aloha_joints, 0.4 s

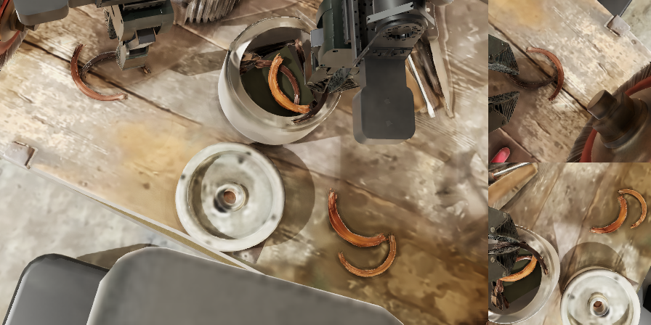R joints -121 -17 135 -88 4 -47 48, 415 -89 124, -3 -8 -100, -31 95 -7, 5. L joints -108 25 -122 -90 -61 -72 -16, 401 165 53, -5 13 -99, 82 57 4, 23. Camera 121 56 840, 23 -11 -97, 29 -94 17
[-1.887, 0.428, -2.122, -1.574, -1.073, -1.252, -0.288, 0.25, -2.116, -0.291, 2.348, -1.534, 0.063, -0.820, 0.830, 0.06]

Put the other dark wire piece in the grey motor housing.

[-1.877, 0.421, -2.142, -1.528, -1.083, -1.264, -0.245, 0.26, -2.082, -0.292, 2.320, -1.500, 0.014, -0.786, 0.876, 0.00]
